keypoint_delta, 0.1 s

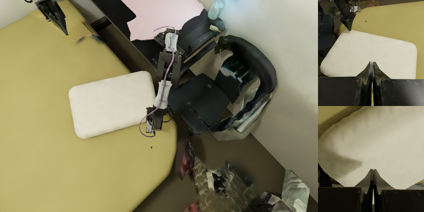R 1 982 223, -38 92 1, -92 -38 5, 0. L -378 592 501, 53 19 -82, -84 2 -54, 0. Camera 1111, 8 96 26, 100 -8 0

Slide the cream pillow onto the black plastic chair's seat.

R504538516508502518507503518
